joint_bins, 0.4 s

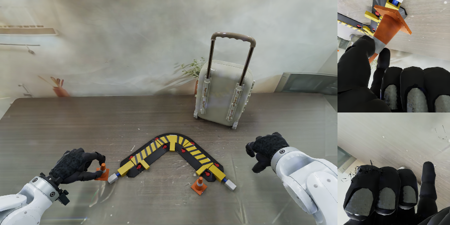R joints -109 -54 89 -121 -82 -6 37, 392 -287 108, -2 23 -97, -99 14 5, 39, tips -1 -137 201, 2 -181 194, 3 -134 103, 12 -132 88, 23 -131 82. L joints 53 -12 4 -107 10 0 44, 369 215 119, 5 -77 -64, 100 6 1, 14, tips -26 150 183, -25 164 177, -32 128 99, -19 132 92, -5 139 85. Camera 79 -11 700, 67 2 -74, 0 -100 -2

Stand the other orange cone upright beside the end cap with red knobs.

128 128 128 128 128 128 128 120 128 128 128 128 128 128 128 128 128 128 128 128 128 128 128 154 86 131 145 103 132 182 15 128 128 128 128 128 128 128 128 128 128 128 128 128 128 128
